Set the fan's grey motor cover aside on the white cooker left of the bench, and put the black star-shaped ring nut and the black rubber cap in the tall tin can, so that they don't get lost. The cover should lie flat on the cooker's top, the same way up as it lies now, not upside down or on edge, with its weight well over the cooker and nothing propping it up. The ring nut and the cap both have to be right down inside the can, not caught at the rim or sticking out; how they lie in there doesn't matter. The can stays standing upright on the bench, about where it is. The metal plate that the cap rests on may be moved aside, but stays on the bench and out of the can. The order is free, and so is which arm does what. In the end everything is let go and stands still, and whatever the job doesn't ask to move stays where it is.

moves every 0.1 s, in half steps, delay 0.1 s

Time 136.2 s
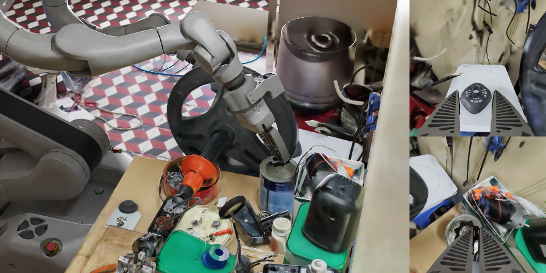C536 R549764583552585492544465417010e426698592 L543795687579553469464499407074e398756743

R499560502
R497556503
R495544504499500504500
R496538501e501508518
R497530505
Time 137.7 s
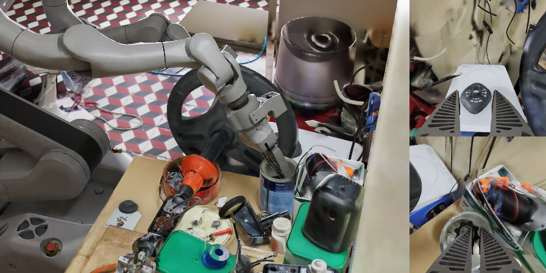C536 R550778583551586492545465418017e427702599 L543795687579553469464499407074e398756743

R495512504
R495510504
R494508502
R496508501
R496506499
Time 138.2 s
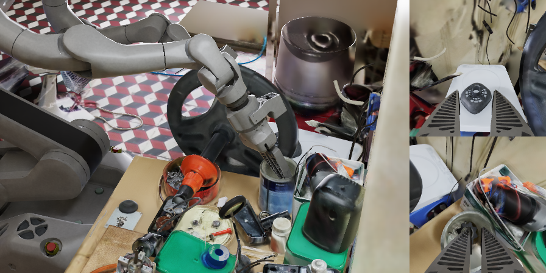C536 R550779583551586492545466418020e427703599 L543795687579553469464499407074e398756743

R498504499
hold
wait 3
R494480502
R489460504
R476436503502500499500
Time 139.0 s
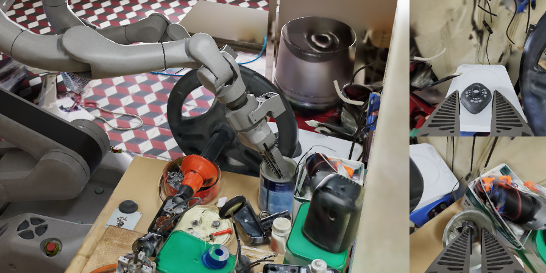C536 R549778584550586492546466418020e426703597 L543795687579553469464499407074e398756743

R469416501505500496500
R455424497510500493500
R440444495514500491500
R419474494517500493508
R409486497520498492508
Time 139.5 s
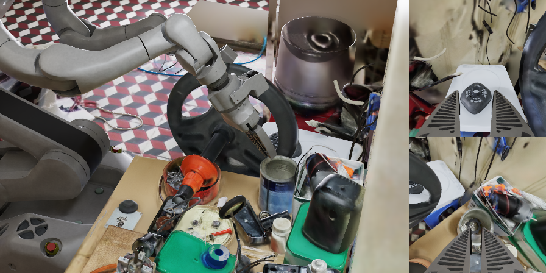C536 R538762587554584501546472416022e417705579 L543795687579553469464499407074e398756743

R391492498524496490510
R375494501526496490507
R368500499526496490509
R366508501527496492507e347546438
R375516501523498493509e346530447
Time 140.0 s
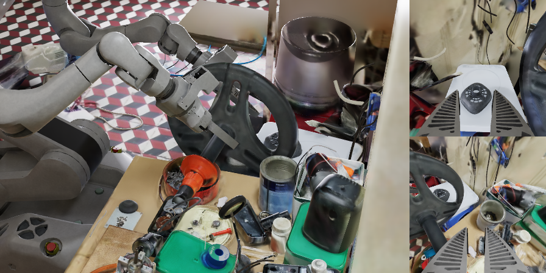C536 R511755591562575524547488413036e391719561 L543795687579553469464499407074e398756743

R384520492519500494506
R394530495516500497508
R399540498512500498506
R402546501511502501508
R403554503509502501506e373502510
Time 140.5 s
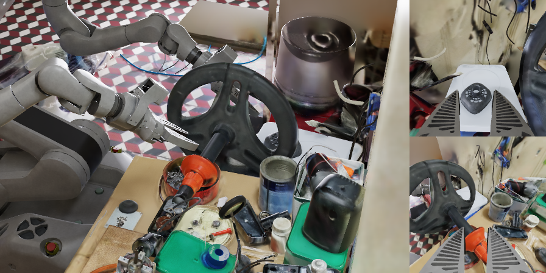C536 R487755589568565535547498412048e356724554 L543795687579553469464499407074e398756743

R400564501507504504509e374510524
R393574499506504505506
R392584495504508505510
R393590493502510508507
R400592487500510508510
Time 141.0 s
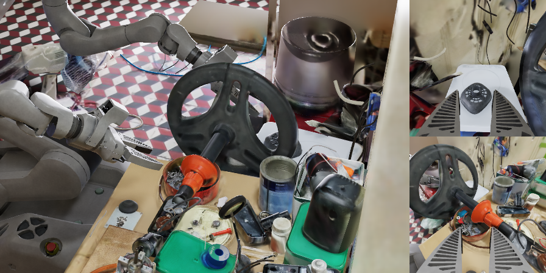C536 R464768586570564533542501409061e327728562 L543795687579553469464499407074e398756743

R406590481498512507507
R419580483495512506508
R430570484495510506505
R454546485497508503500
R469528487497506503500
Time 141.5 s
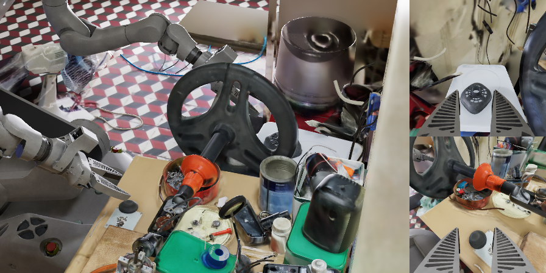C536 R445788582569568526534501406073e306728575 L543795687579553469464499407074e398756743

R487510491
R498500492
R504496493
R506494492
R506494492
R504494493
R505496494
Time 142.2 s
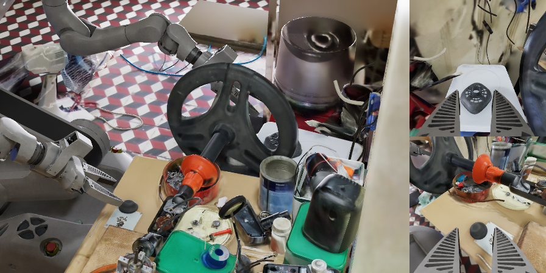C536 R441791582568569524532501405073e303727577 L543795687579553469464499407074e398756743

R503498497
hold
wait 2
R516516504498500499495
R528530508497500497495
R532528509497500497494
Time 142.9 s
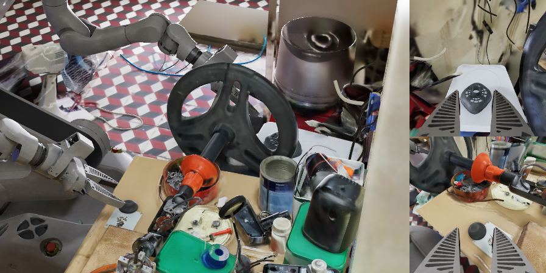C536 R443793582568569523532499405069e304728577 L543795687579553469464499407074e398756743

R530520503497500497495
R526514503
R521512502498500499500
R515504500
R508506500
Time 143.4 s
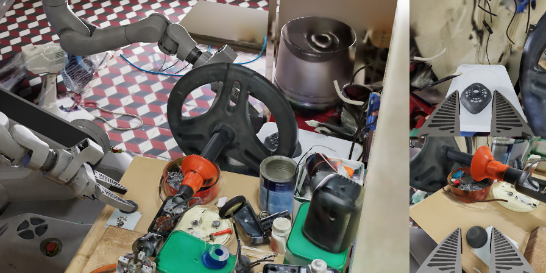C536 R448798583569569521532497405062e308731577 L543795687579553469464499407074e398756743

R502512499
R502512501
R502510501
R504506499
R504506499
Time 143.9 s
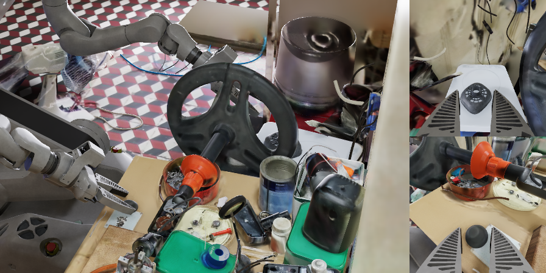C536 R448801583569569521532497405062e308731577 L543795687579553469464499407074e398756743

R502508501
R502506501500500500495
R502502501500500500495
R502500501500500500494
R502500501500500500494
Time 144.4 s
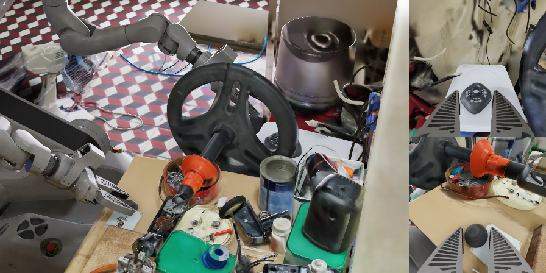C536 R449802583569569521532497405056e308731577 L543795687579553469464499407074e398756743

R502500501500500500494
R501500502500500500494
R500500500500500500494
R500500500500500500494
R500500500500500500495
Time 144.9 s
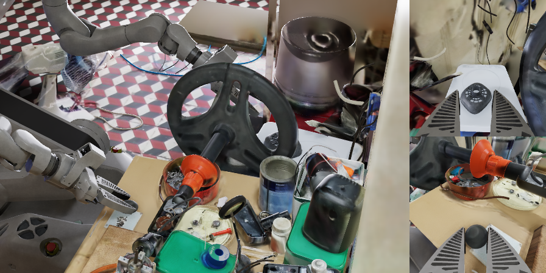C536 R449802583570569521532496405047e308731577 L543795687579553469464499407074e398756743

R500500500500500500495
R500500500500500500507
hold
hold
hold
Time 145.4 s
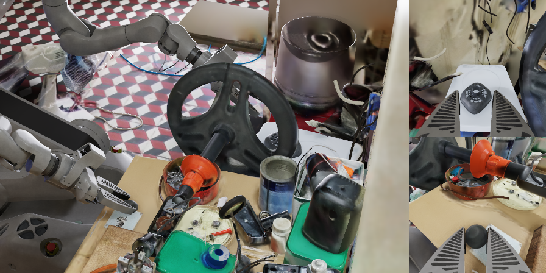C536 R449802583570569521532496405046e308732577 L543795687579553469464499407074e398756743

R504480505504500499500
R509458510505500496500
R522420516509500495500
R526398523513500494500
R543380524515502493500
R556374527517504493500
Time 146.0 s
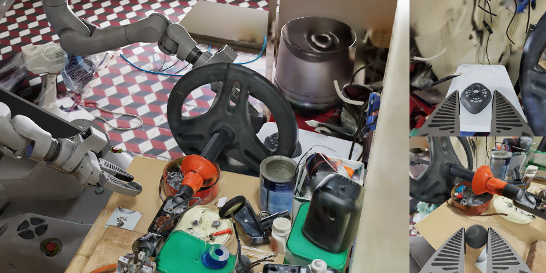C536 R453786587571565526531503405046e313733575 L543795687579553469464499407074e398756743

R580376515511506495500
R595384511509508495500
R606406505506510498500
R611422495502512499500e660502463
R620436490500512500500e651478462
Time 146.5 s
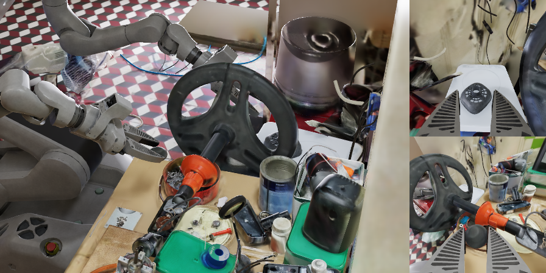C536 R471764593573563528525514404046e343740569 L543795687579553469464499407074e398756743

R623450479497514503500
R633462478495514506500
R647468480494516506500e646444486
R653472480494516508500e645432495
R660466468494520506500
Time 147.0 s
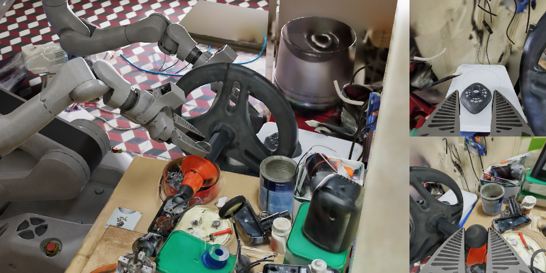C536 R501762592568571518513512402046e379733566 L543795687579553469464499407074e398756743

R657466481496518507500
R651476494497516509500e639416550
R629488496495516510500e618412552
R615486488495520510500
R589498498495518510500
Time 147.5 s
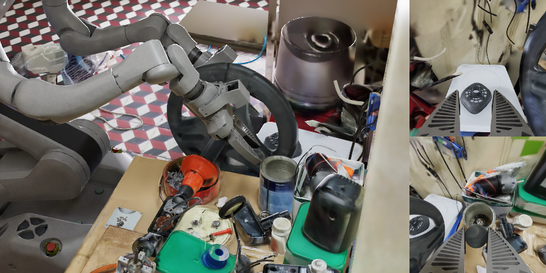C536 R534763586561579503496506400046e410715576 L543795687579553469464499407074e398756743

R573504507493516511500
R554508506495512510500
R543502510496510507500e547428565
R527494506499506502500
R518482505
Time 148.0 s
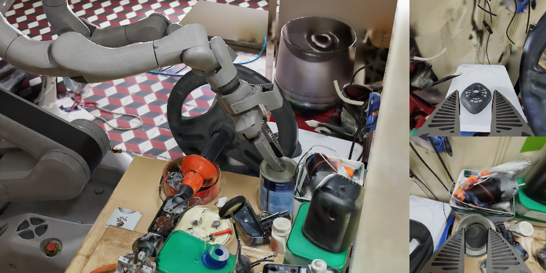C536 R546768585552585491485499401046e426700593 L543795687579553469464499407074e398756743

R507490504
R503498503
R503498503
R503498503
R503500503
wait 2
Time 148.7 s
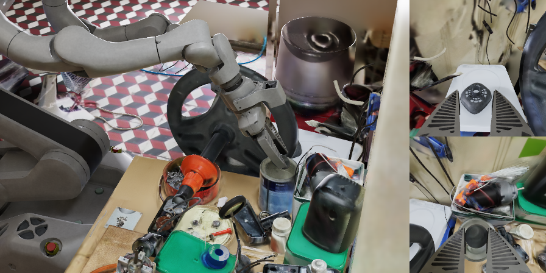C536 R548766586553584491484500401046e427698594 L543795687579553469464499407074e398756743

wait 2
R500518500
R502532499
R499542496
R495544497
R494536500
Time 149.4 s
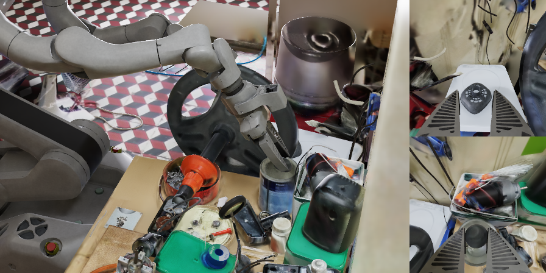C536 R549770586554584491484500401046e427699594 L543795687579553469464499407074e398756743

R494530500
R494528500
R496528499
R495528497
R493524498
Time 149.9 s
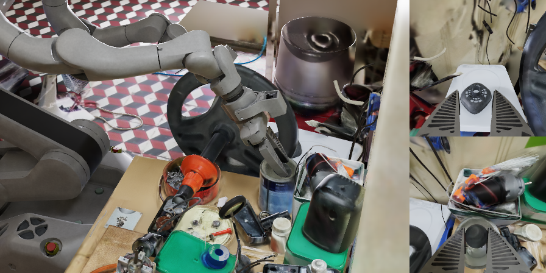C536 R549774586554584491484500401046e427700595 L543795687579553469464499407074e398756743

R494524500
R495524497
R495520497501500502514
R494516500501500502505
R496512499
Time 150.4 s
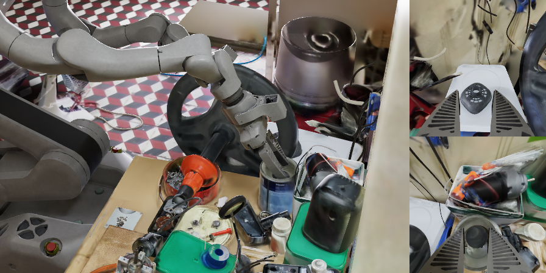C536 R549776586554584492484500401052e427701596 L543795687579553469464499407074e398756743

R495510497
R495510497
R495510497
R495508497
R496506499
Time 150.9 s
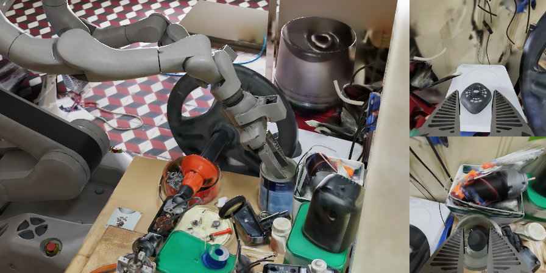C536 R549777586553584492484500401051e427701596 L543795687579553469464499407074e398756743

R498504499
hold
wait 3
R492482502
R487464504
R475440506
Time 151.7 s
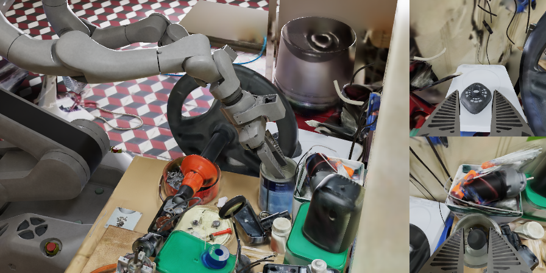C536 R548775586553584491484500401051e426702594 L543795687579553469464499407074e398756743

R464426505499498498500
R455430503498496494515
R448442501498494492515
R456466499496496495513e464522444
R468480497497496497506e470504449
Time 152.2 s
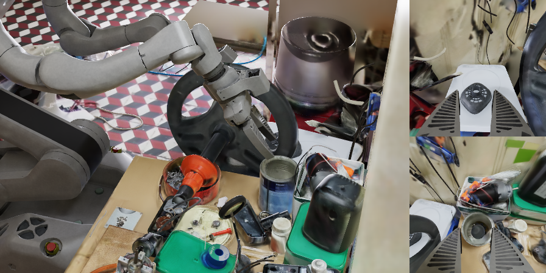C536 R539758588557582493487501401065e420707584 L543795687579553469464499407074e398756743

R490484486
R503480489
R504488499
R504488501
R504490501
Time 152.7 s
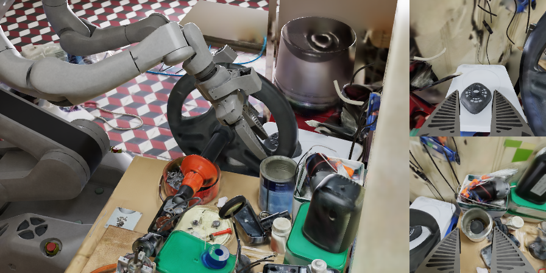C536 R535758587557582493488500401069e417708578 L543795687579553469464499407074e398756743

R504490501
R504492501
R502494501
hold
hold
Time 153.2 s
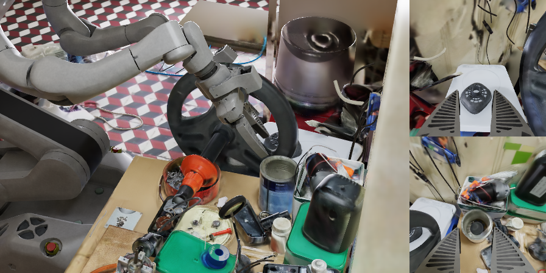C536 R536756587558581493488500401069e417707578 L543795687579553469464499407074e398756743

hold
hold
hold
hold
hold
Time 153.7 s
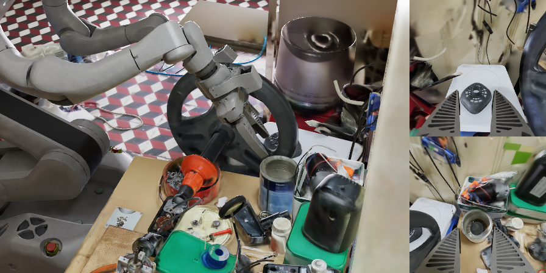C536 R536756587558581493488500401069e417707578 L543795687579553469464499407074e398756743

hold
hold
hold
hold
hold
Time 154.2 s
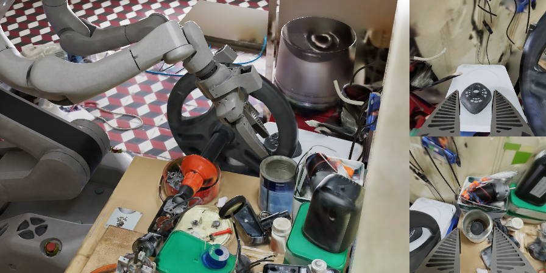C536 R536756587558581493488500401069e417707578 L543795687579553469464499407074e398756743

done
